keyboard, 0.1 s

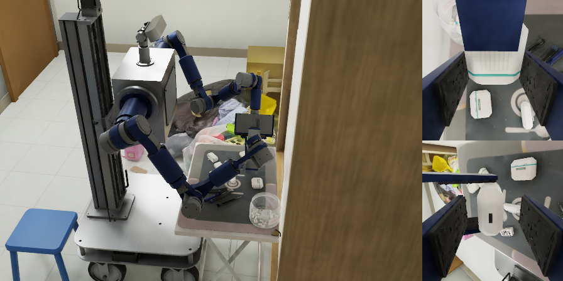R 162 1078 1455, 8 73 67, -8 68 -73, 43. L 164 1100 1489, -6 82 -57, -99 0 11, 44. Camera 1279, 0 56 83, 100 0 0

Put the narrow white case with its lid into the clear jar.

L> a1 r8 s7 x44
